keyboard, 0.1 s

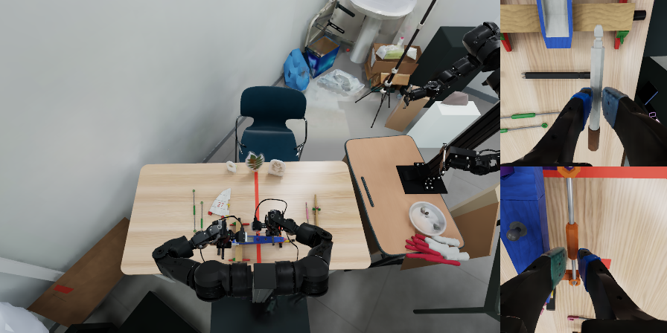R 111 1277 358, -1 100 -2, -1 2 100, 8. L -95 1189 280, 9 100 -3, 0 -3 -100, 9. Camera 1329, 1 87 50, 100 -1 0

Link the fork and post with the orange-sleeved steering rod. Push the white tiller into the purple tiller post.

R> f1 l1 x8 L> x9
